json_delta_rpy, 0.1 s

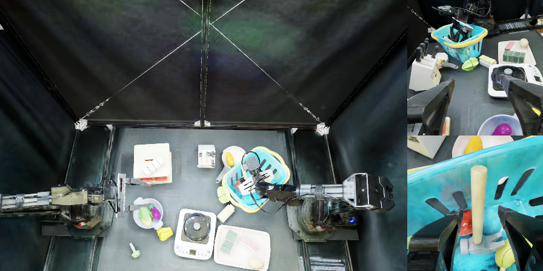R 156 -192 81, 56 29 -78, 47 -88 1, 43. L 35 194 217, 7 -98 -16, -99 -5 -11, 59. Camera -217 8 1239, 44 -1 -90, 1 -100 2

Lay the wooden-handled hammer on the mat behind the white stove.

{"right": {"grip": 0.70}}
